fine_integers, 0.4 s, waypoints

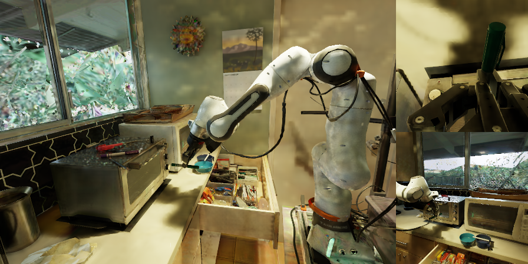R 587 -16 161, 45 0 -89, 1 100 1, 12. Camera 203 765 517, 36 -90 -23, -93 -36 -4
58740,-1581,16067,221,26731,111,1206

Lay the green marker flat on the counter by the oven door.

62158,-1913,6821,-281,26711,110,10
